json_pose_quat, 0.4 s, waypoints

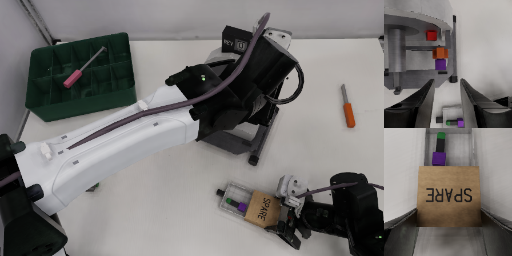R 162 -139 22, 31 79 -53, 93 -36 0, 72. L 330 -86 220, 66 -36 -66, -42 -91 8, 30. Camera -3 6 703, 50 7 -86, 4 -100 -5
{"right": {"position": [0.162, -0.139, 0.022], "rotation": [0.273, -0.723, -0.494, -0.397], "gripper": 0.072}, "left": {"position": [0.330, -0.086, 0.220], "rotation": [0.124, 0.892, -0.179, 0.396], "gripper": 0.030}}

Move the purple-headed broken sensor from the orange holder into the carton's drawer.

{"right": {"position": [0.162, -0.139, 0.023], "rotation": [0.274, -0.723, -0.494, -0.397], "gripper": 0.060}, "left": {"position": [0.347, -0.085, 0.215], "rotation": [0.107, 0.892, -0.179, 0.401]}}
